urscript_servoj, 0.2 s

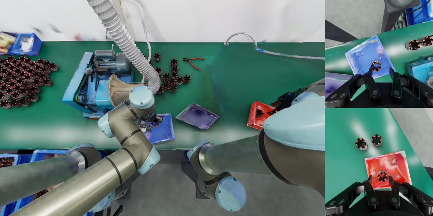R joints 31 -80 115 -126 -90 -113, 372 -605 107, 1 0 -100, -82 57 0, 58. L joints 38 -102 136 -125 -91 -36, 312 69 107, -1 0 -100, 26 97 0, 58. Camera 150 6 788, 32 0 -95, 0 -100 0
servoj([0.5387, -1.3982, 2.0051, -2.1948, -1.5664, -1.9767]) # right
rq_move(85) # right
servoj([0.6657, -1.7768, 2.3745, -2.1796, -1.5822, -0.6274]) # left
rq_move(86) # left

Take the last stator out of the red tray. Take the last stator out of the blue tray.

servoj([0.5488, -1.3944, 2.0405, -2.2321, -1.5664, -1.9667]) # right
rq_move(86) # right
servoj([0.6515, -1.7329, 2.3810, -2.2283, -1.5822, -0.6423]) # left
